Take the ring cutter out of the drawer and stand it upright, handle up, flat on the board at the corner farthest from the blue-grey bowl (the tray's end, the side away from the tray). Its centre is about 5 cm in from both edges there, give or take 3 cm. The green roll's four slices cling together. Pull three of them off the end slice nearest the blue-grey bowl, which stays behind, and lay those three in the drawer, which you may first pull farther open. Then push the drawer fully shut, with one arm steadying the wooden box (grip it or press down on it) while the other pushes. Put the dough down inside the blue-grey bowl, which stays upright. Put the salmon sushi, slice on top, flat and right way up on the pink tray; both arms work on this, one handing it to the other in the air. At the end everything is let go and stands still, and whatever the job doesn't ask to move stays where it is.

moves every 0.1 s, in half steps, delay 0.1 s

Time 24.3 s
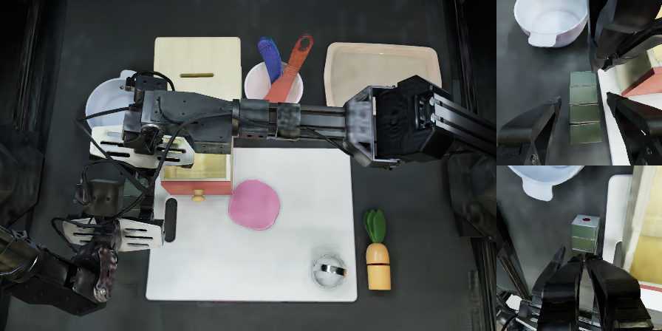C575 R454685297468594492595532498000 L449695292505562578600499495053

R487516513 L497524511
R490520513 L497520511
R490512513 L497518511
R490512513 L496518510
R487508513 L497518509
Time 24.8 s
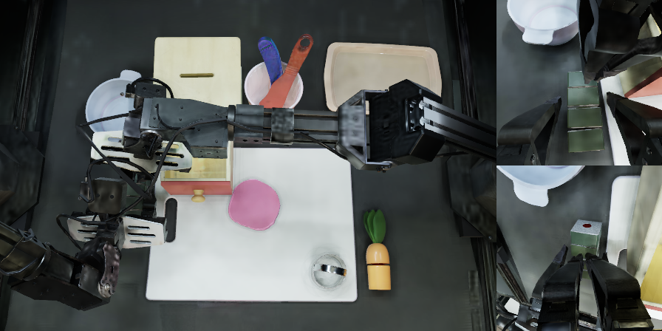C575 R452690297468594491595532498000 L449698293505562578600499494053

R487504513503502506500 L496516510
R490498513 L496514507
R492496511 L496510507
R496496513 L497508506
R499496513 L496506504
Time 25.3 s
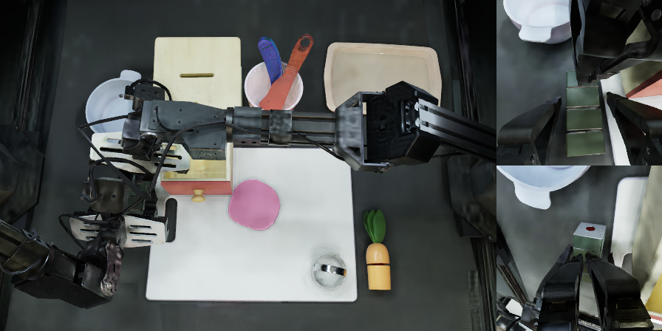C575 R451692297466594491594534498000 L449700294505562578600499494053

R499496513 L494506506
R497494511 L494506506
R496492513 L494506506
R496492513 L494506506
R496490513 L496506504
R496490513 L500504503
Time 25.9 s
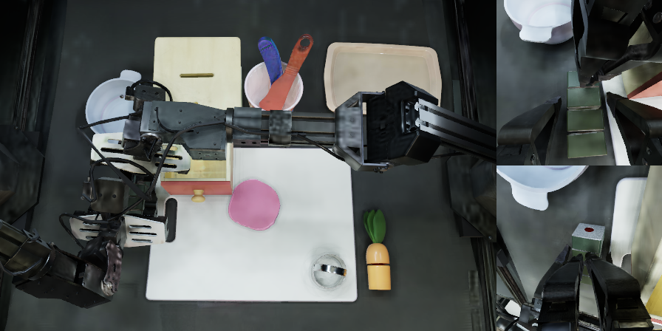C575 R451693297467594491594533498000 L449700294505562578600500494053

R496490513
R496490513
R496490513
R496492513
R496492513
R496492513
R496490513
R496490513
R496490513
R496492513
R496492513
R496492513
R496492513
R496492513
R496492513
R496494513 L500500500500498500490
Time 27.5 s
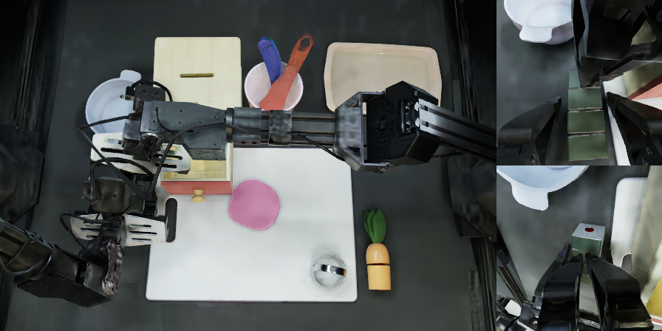C575 R451693297467594491594533498000 L449700294504562579600500494053

R495498514 L499500499500498500490
R496506516 L497500500500500500494
R495514517
R497514514
R499514516 L500498497500500500460
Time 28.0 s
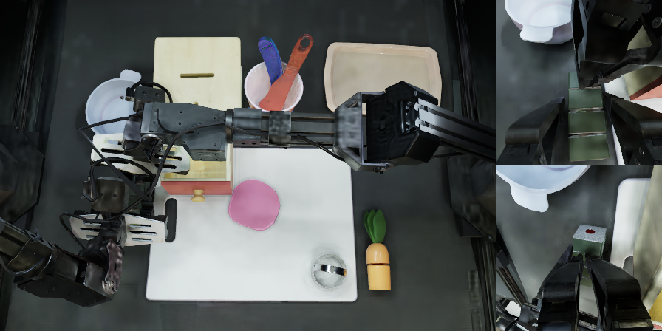C575 R451694297466594492594534497000 L449701294504562579600500495044

R499516516 L503498497500500500460
R497516517 L501498499500500500464
R499516518 L500498500500500500464
R502518518 L499498499500500500464
R503522517
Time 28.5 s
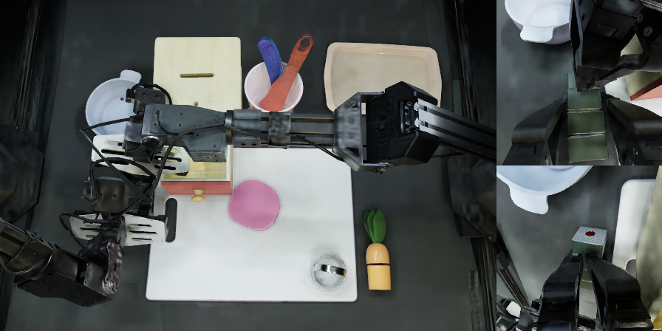C575 R450695297464593491593535497000 L449701294504562579600501495037

R503522520
R504520518
R506522517
R506520517
R506520520
R506520517
R506520517
R507522518501502496500
R506522517501502496500
R507520518501502496500
R507520518503502494500
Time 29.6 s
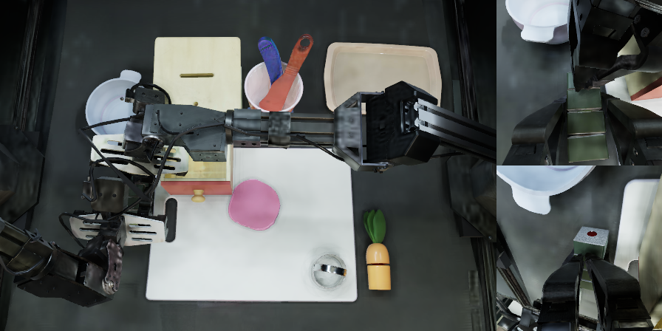C575 R449695297463593491593537497000 L449701294504562579600501495037

R507520518503502494500
R506520520 L501498496
R506522523 L500498492
R506520525 L500498480
R507520524 L501496470
R509522525503502494500 L501496465
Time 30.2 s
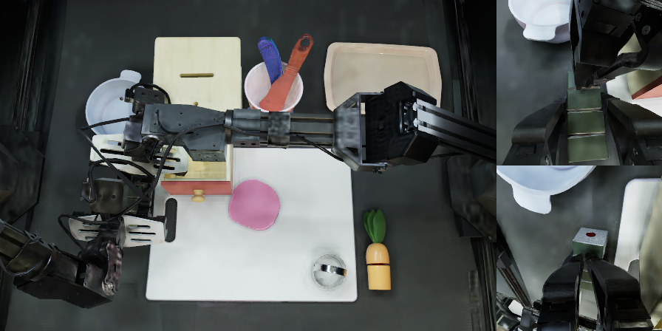C575 R449695297463593491593536497000 L448700293503562579600501496037

R507522527504504496500 L502496463
R507522527504502496500 L504498467
R507522527503502494500 L503504475
R509520525503502494500 L504506484
R507522527503504494500 L504504490
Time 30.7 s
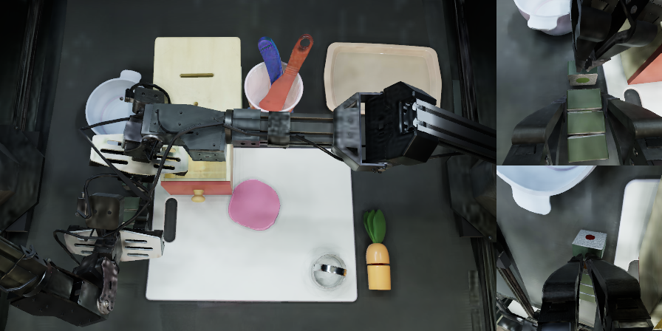C575 R449695297464593491593536497000 L448699288503561579600501495037

R507520527 L504504493
R507522527503504497500 L504506493
R507520524 L504506493
R507520527504504496500 L504506493
R507520527503502494500 L504506493
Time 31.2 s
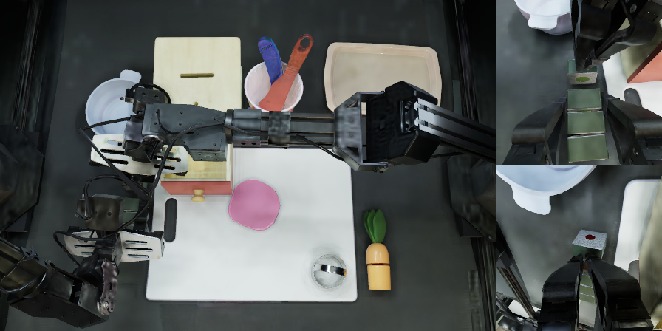C575 R449695297463593491593537497000 L448699288503561579600501495037

R506520525503504494500 L504506493
R507520527503504494500 L503504494
R507522527503504494500 L504502496
R507522527503504494500
R507522524
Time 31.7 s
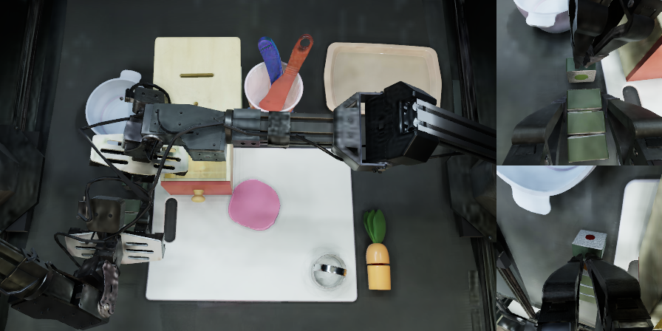C575 R449695297464593491593536497000 L448699287504561579600501495037

R507522524504504496500
R507522527504504496500
R507520527
R506520525
R513504527
R517490528503504494500
R524460529
R529436528
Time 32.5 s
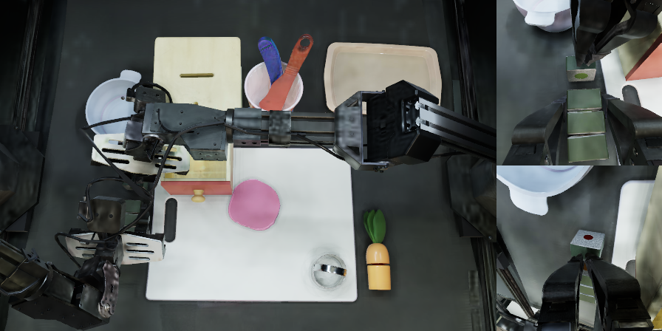C575 R451695298465593491594534497000 L448700287504562579600501495037

R520434528
R519410527503502506500 L500482500
R522398527503502506500 L500464500
R535392551503502506500 L500426500
R548402574503502506500 L500400500
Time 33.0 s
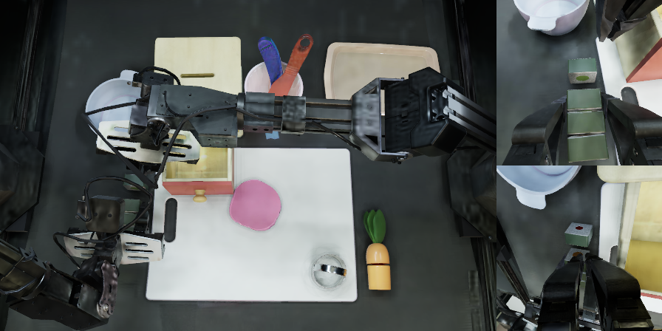C575 R457684300468594491595531497000 L448696287503561579600501495037

R548424594503504506500 L501402501
R544440598503504506500 L503414503
R541450593504504504500 L503424506
R526462562504502504500 L503448503
R523470559 L517464517491496497490
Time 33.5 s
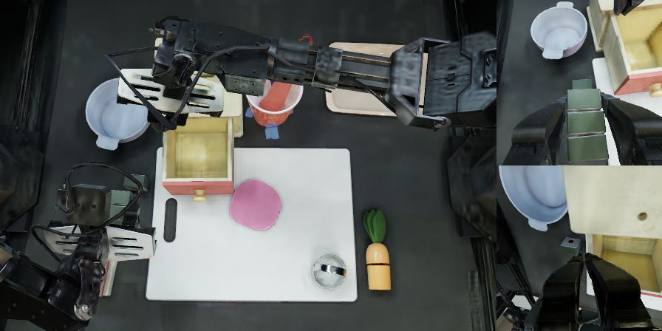C575 R466674316468594492595532497000 L449679287504561579600501494037

R526476570506500503500 L534472531484496499490
R531476586506502503500 L544470540479496499490
R523476573506504503500 L533478529486496497490
R525478575506504503500 L539484532482496496490
R525480575507500501500 L551490539477498497490
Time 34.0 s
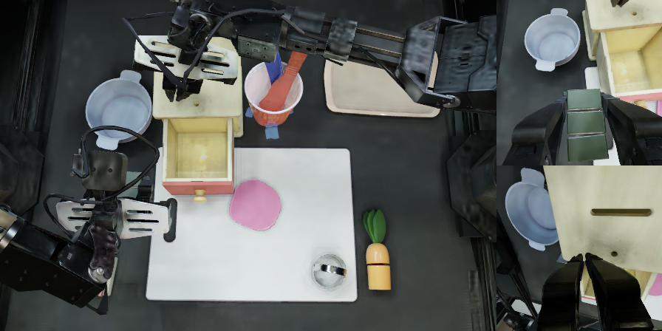C575 R471673328469595493595531498000 L455674293501569572600502496037

R529482585507500501500 L561488554472494498490
R522480572506502503500 L546490542479494496490
R521484568506504503500 L547490540479496496490
R518488559506502503500 L554488542476498496490
R518492562507500501500 L564490554473496496490
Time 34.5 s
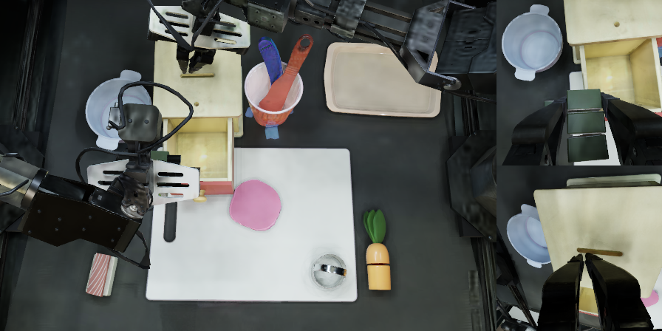C575 R476673341470595496595530499000 L465673301499581559600502498037

R515494551506502500500 L546494542483494497490
R510500535 L546502539482496499490
R503508523 L554510539477498500490
R500510514 L549508539480496497490
R502508513 L529528528490496496490
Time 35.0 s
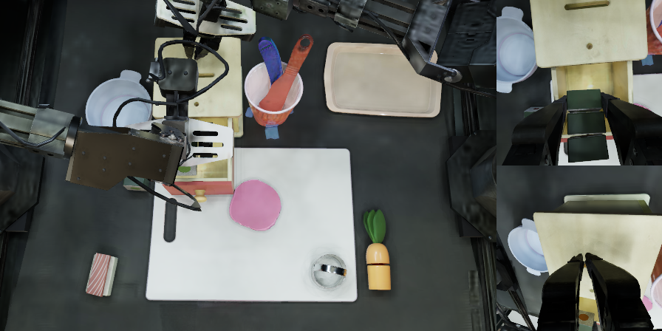C575 R477674346469595497595531499000 L476674311497589545600503501037

R503504511 L514550508
R503504511 L507568504
R503502511 L501572507
R503502511 L497550509
R503502508 L497542511
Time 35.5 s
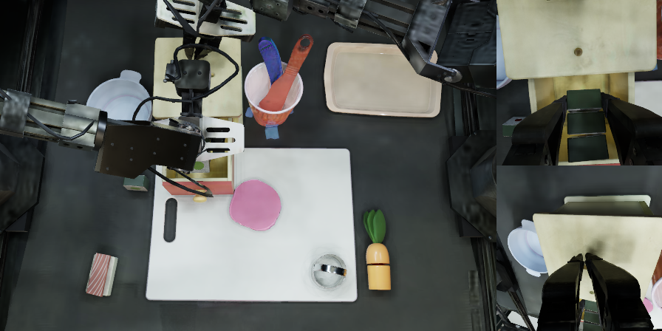C575 R477674347469595497595531499000 L479685313498591542600501501037

R502502510 L497540514
R503502508 L497540514
R503502508 L496530513
R503502508 L496524510
R503502508 L497522509
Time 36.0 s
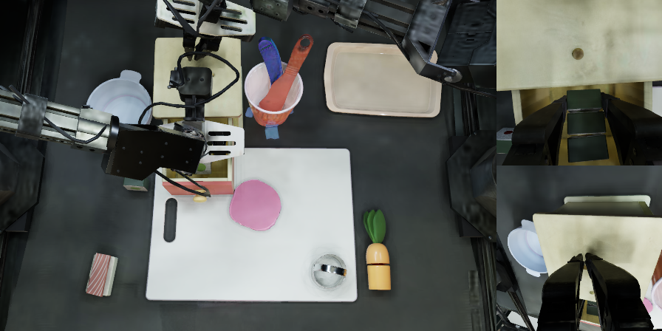C575 R477674347469595498595531499000 L479693315499591542600501501037

R501500507 L499520507
R500500508 L499518507
R501502507 L496516507
R501500507 L497516509
R501502507 L496516507
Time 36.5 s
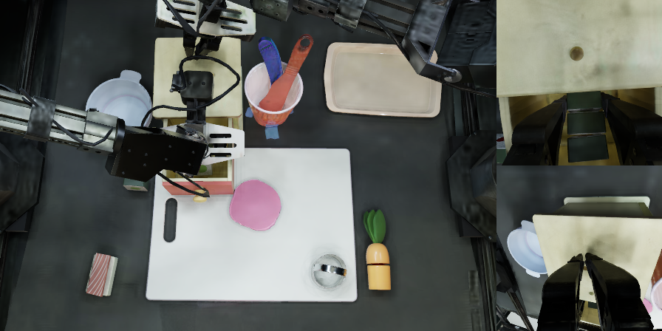C575 R477674347469595498595531500000 L479697315499591542600501501037

R501502507 L496512507
R501502507 L497506506
R500500506 L497504506
L496502504
L496502504
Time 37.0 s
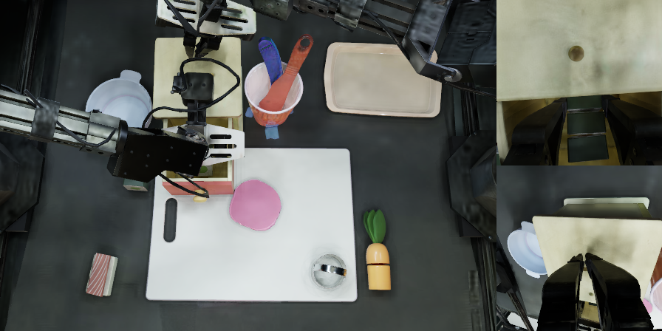C575 R478675347469595498595531499000 L479698315499591542600501501037

L496502504
L497502506
L496502504
L496502504
L497502503
R499496499 L497502503
L497502503
R499496499 L497502503
L496502504
L496502504
L497502503
L494502503
R499496499 L494502503
L497500503
L497500503
L497500503
L494502503
L494502503
L497500503
R500502500 L497500503500500500514
R501508501 L497500503500500500506
R503518497
R506528497
R507526499
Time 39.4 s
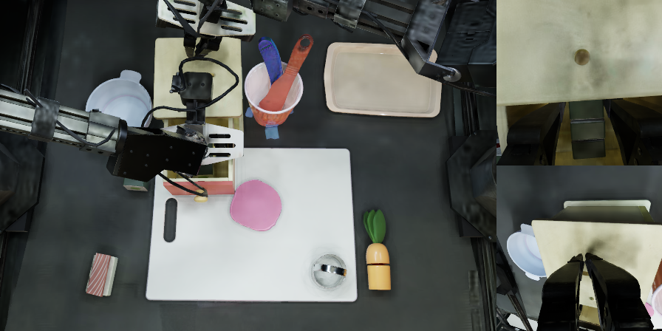C575 R477676348469595499595531499000 L478698316498591542600501501043

R508524497
R508524497 L500486494
R508522497 L500474489
R508522497 L503446477
R510524498 L505424466
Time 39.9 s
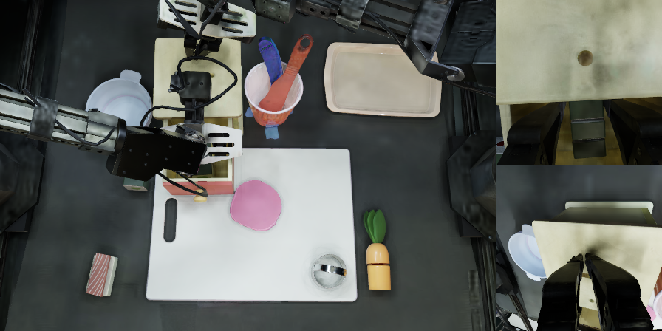C575 R477676348467594499594533500000 L477697316497591542600502502042

R511524497 L509426465
R510522498 L511426457
R510522498 L509424453503502497500
R510522498 L509418450
R510524498 L509440433508500497500
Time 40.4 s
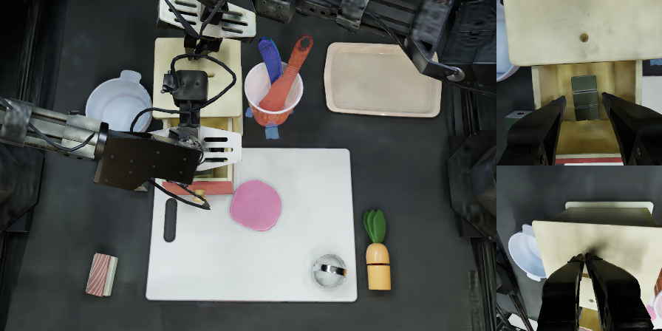C575 R477676348467594499594533500000 L477684309496590543600503503042

R510522498 L509462422513500496500
R510522498 L507478409518502496500
R510522498 L508490435514502497500
R510522498 L508504438514502500500
R510522498 L508516438517498500500
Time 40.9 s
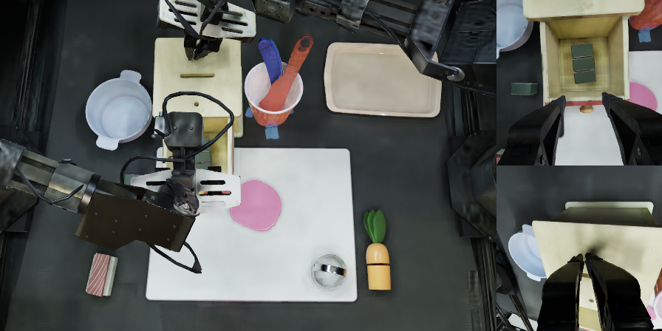C575 R477676348467594499594533500000 L478678294497586552600501504042

R510522498 L506512448511500500500
R510524498 L504532465506504500500
R510522498 L506552489
R510522498 L504558510
R510522498 L500550523
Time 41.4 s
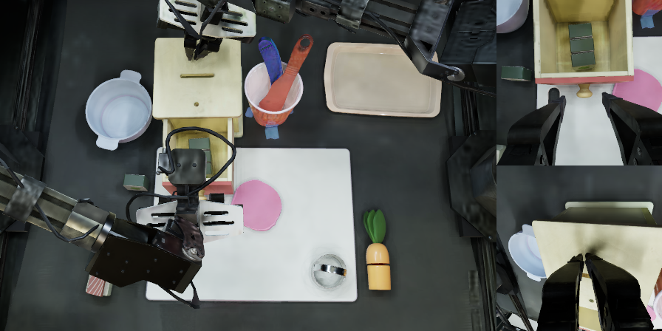C575 R477676348467594499594533500000 L478685287497582557600501504042

R510522498 L499528547
R511522497 L498514562
R510524498 L498502574
R510524496 L498492582
R510524496 L498488582
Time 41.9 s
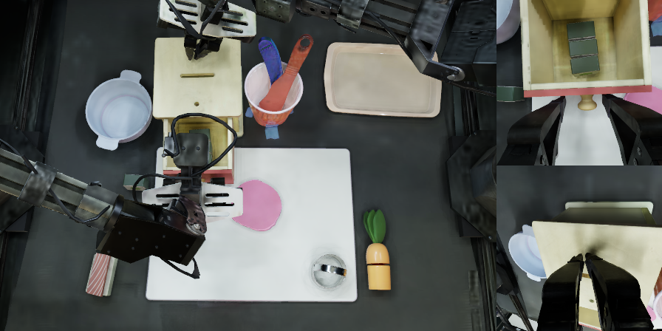C575 R477676348467594499594533500000 L478692297497582557600502503042

R510524496 L498488582
R508522494 L499488575
R508522494 L498490568
R508524494 L499490550
R508524494 L499490541
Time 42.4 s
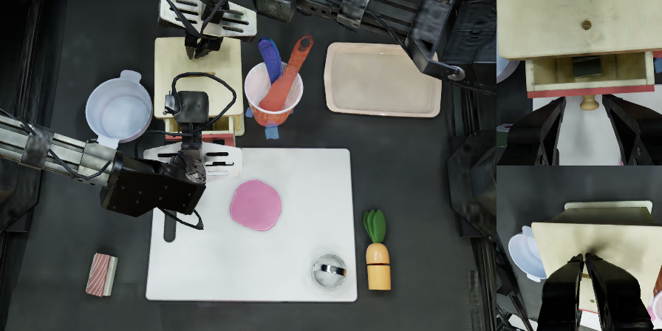C575 R477676349467594500594533499000 L478691312496582556600502504042

R507522493 L500490537
R507522493 L500488534
R507520493 L500490525
R507520493 L502490518
R507520493 L502490516
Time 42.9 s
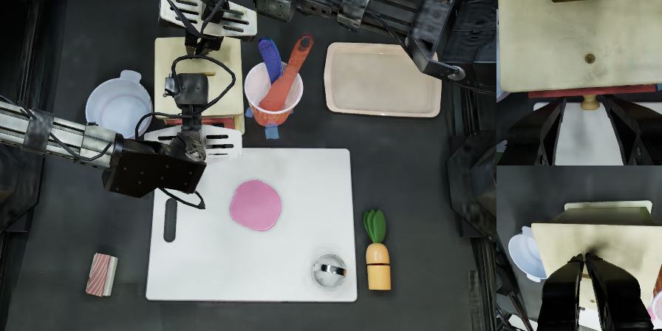C575 R477676349467594500594533499000 L477691318496582557600502504042

R507520493 L502490518
R507522493 L502490518
R507522493 L502490518
R507520493 L502490516
R507520493 L502490513
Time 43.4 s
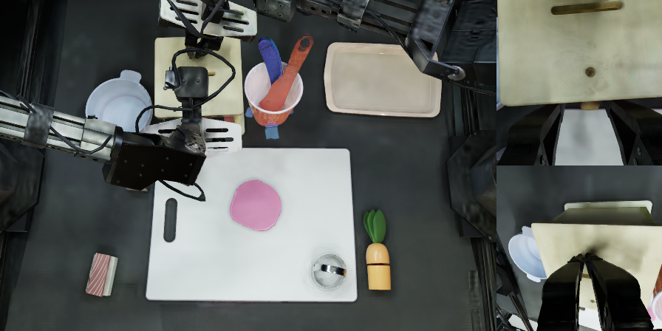C575 R477676349467594500594533499000 L477691321496582557600502504042

R507522493 L502490510
R507522493 L500490508
R507520493 L500490508
R507522493 L502490510
R507522493 L500490508
R507522493 L500490508
R507520493 L500490508
R507522493 L500490508
R507520493 L500490508
R507522493 L500490508
R507520493 L500492508
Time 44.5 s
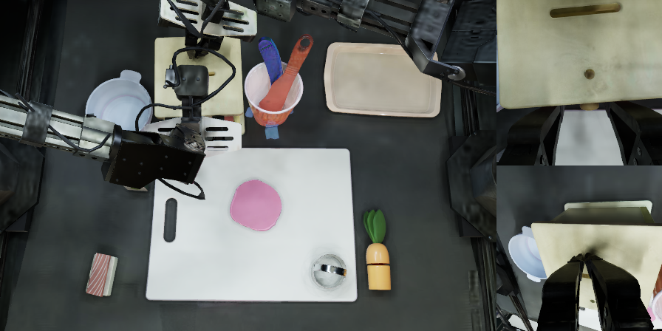C575 R477676349467594500594533499000 L477691321497583556600501503042

R507522493 L500494508
R507522493 L500496506
R507520493 L500496508
R507520493 L500496506
R507522493 L500496506
R507522493 L500496508
R507520493 L500496506
R507520493 L500496508
R507522493 L499496507
R507520493 L499496507
R507522493 L500496506
R507522493 L500496508
R507522493 L500496506
R507522493 L500496506
R507520493 L500496506
R506520494 L500494486
R507520493 L500492463
R507510493 L506490431501498493500
R507500493 L517490399500500483500
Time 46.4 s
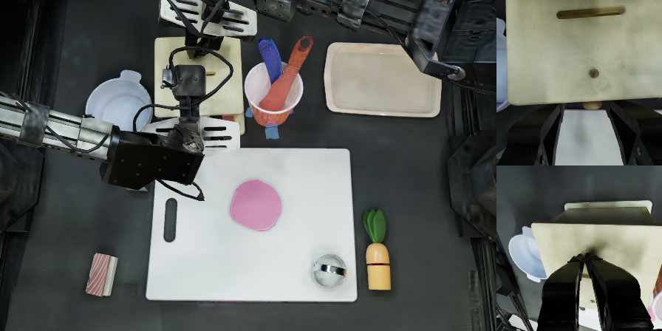C575 R477676349467594500594533499000 L476690320496582558600501506042

R507480493499498496514 L528490388500502472500
R503458494499500499505 L534492396500500463500
R507454470500500500509 L536496406500500460500
R514460446501500501506 L533500412500500460500
R520466413501500504523 L531500411501500459500
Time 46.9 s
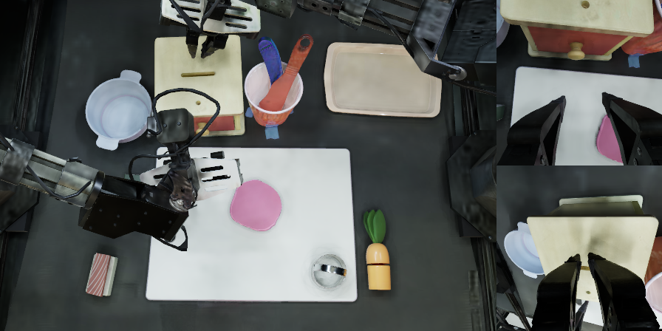C575 R480674347471596498596529499008 L482688303513580559597476511042

R523472391501498504517 L530500409501500459500
R526480385500498503526 L530502409502502460494
R528484385500498503518 L527506409502502463494
R533494392501498499521 L524510412504502465495
R533502395501496496513 L526510411504502465500
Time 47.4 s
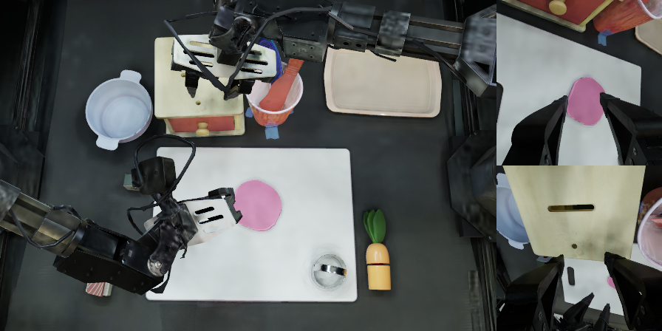C575 R486671325470596498596530500047 L489686287536570562582445515037

R534520399501490487511 L529508408502502463500
R536532403504486482505 L529504408504500462500
R537546410505484474500 L523506422504502470500
R539554412504482470500 L518508433504502479500
R540566413504480465500 L509508456503504489500
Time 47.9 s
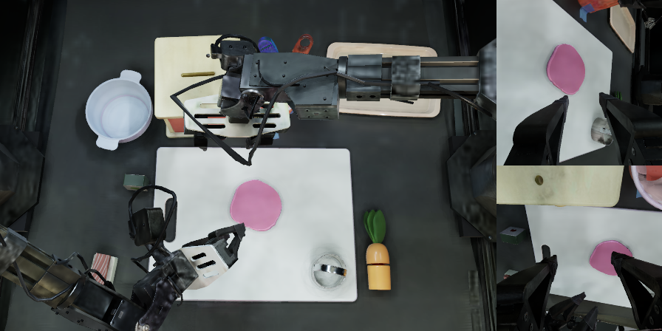C575 R493677306482598498598518509060 L495685273552556564563424516036

R541574415505480463500 L501510470
R534572419505482466500 L498510476
R527566423504482470500 L497512477
R512560445503488480500 L496512479
R498556465503494489500 L497510477
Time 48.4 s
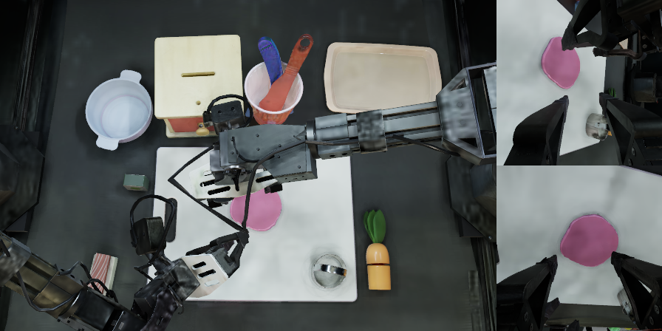C575 R500691289507600500597494524060 L497685271554553565559421516036

R490544485503498494500 L496510479
R487534490 L495510476
R491518492 L496512479
R496510493 L496512479
R498504490 L495512476
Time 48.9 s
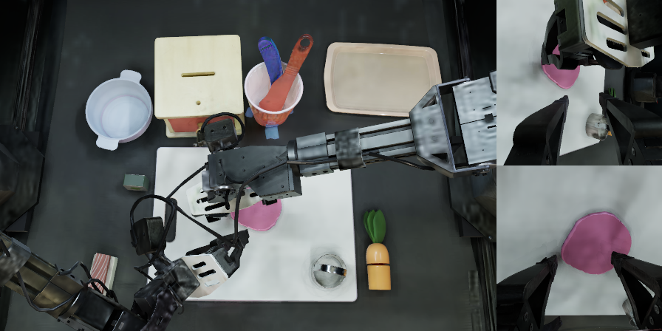C575 R499698287511599501596490526060 L497685271554553565559421516036

R497502492 L496512479
R499502493 L497510477
R500502494 L495510476
R500502497 L496510479
R500502497 L494512477
R500502497 L495512476
R500502494 L496510479
R500502494 L496510479
R501502496 L494512477
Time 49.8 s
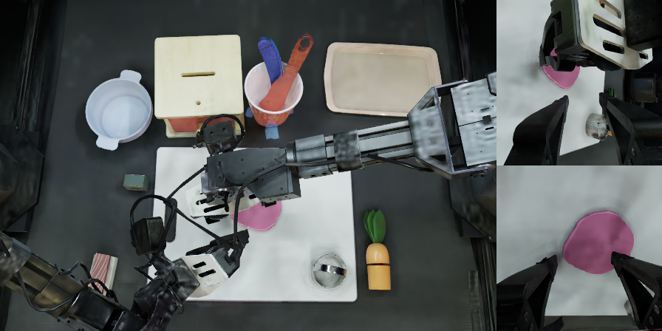C575 R499699286510599501596490526060 L497685271554553565559421516036

L495512476
L494512477
L496510479
L496510479
L495510476
L495512476
L496512479
L496510479
L495510476
L494512477
L494512477
L494512477
L495512476
R500504500500502497500 L496510479
R499508504 L494512477
R499508504500500494500 L495512476
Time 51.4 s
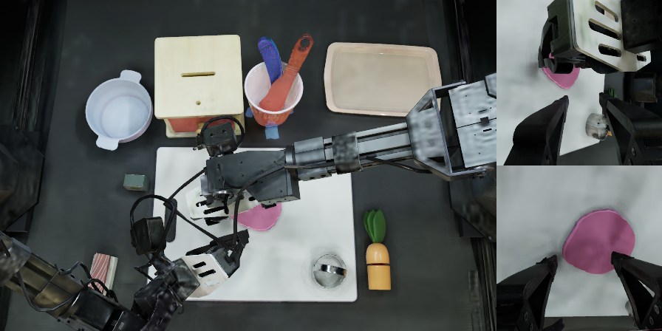C575 R499700286511599501596489526060 L497685271554553565559421516036

R496510507501500493500 L496512479
R496510510501500493500 L495510476
R496510510 L494512477
R497508511501500496500 L494512477
R497506509 L494512477
